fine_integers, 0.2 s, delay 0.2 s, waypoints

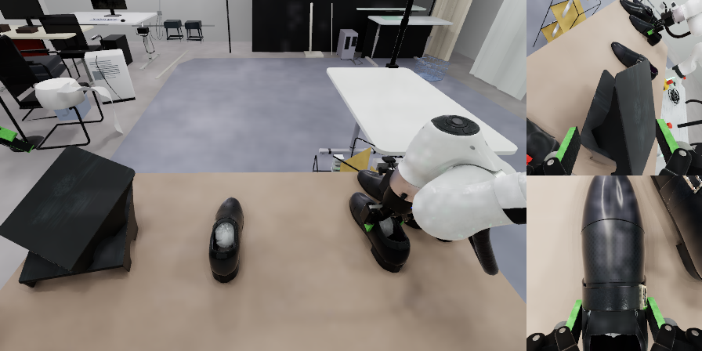R 464 -305 48, 20 1 -98, 8 -100 1, 74. L 580 598 240, -6 -89 -46, -60 -34 72, 88. Camera -5 26 597, 78 -2 -62, -3 -100 1
46409,-30498,4790,-31228,-1185,-3197,7447,57967,59821,24005,19468,-6956,3443,8760

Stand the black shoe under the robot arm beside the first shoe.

46409,-30498,10590,-31248,-1166,-3166,3373,57904,59912,23951,19484,-6822,3406,8750
